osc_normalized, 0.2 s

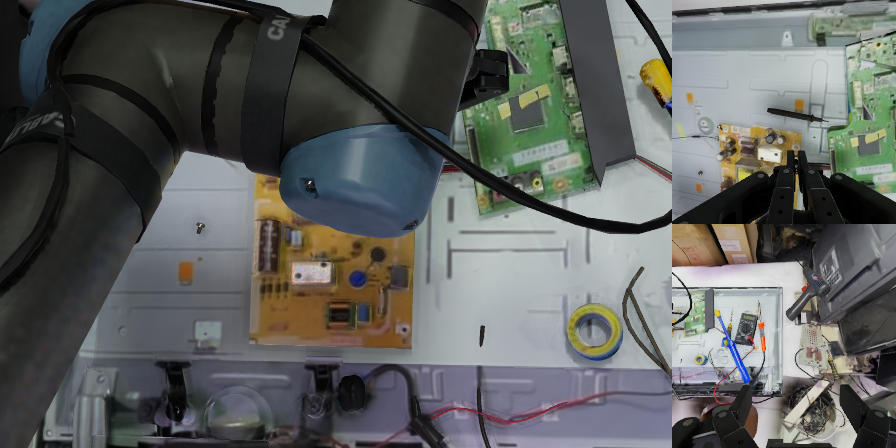R 371 -364 433, 45 -2 -89, 1 -100 2, 88. L 601 83 116, -1 16 -99, 5 -99 -16, 6. Camera 317 -42 995, 22 19 -96, 4 -98 -18

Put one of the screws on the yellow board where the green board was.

[0.000, 0.000, 0.000, 0.000, 0.000, 0.000, -1.00, -0.071, 0.171, 0.001, -0.041, -0.003, -0.010, 0.99]
